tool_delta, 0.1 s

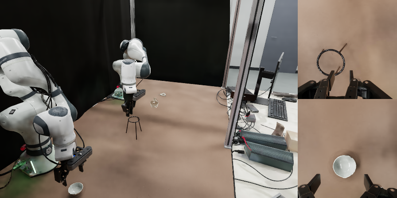R -349 678 639, 1 100 0, -49 0 -87, 88. L -129 580 1087, -2 100 0, -48 -1 -88, 36. Camera 767, 0 40 92, 100 0 0

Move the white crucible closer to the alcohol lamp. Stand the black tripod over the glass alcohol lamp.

R495505512500499498500 L506501507502502499501
